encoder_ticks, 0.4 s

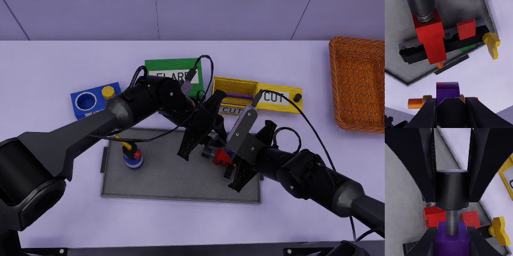R joints 35 74 -31 -1 15 -28, 251 -132 130, 45 36 -82, 83 -52 22, 22. L joints -44 116 -88 -34 51 -83, 272 -92 149, -13 -56 -82, 83 -52 22, 22. Camera -4 -6 855, 39 -4 -92, -1 -100 4
2443,2896,1696,2034,2215,1727,22,1550,3371,1050,1661,2624,1098,22

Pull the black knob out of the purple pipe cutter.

2445,2895,1699,2030,2215,1732,34,1549,3372,1051,1660,2624,1095,0
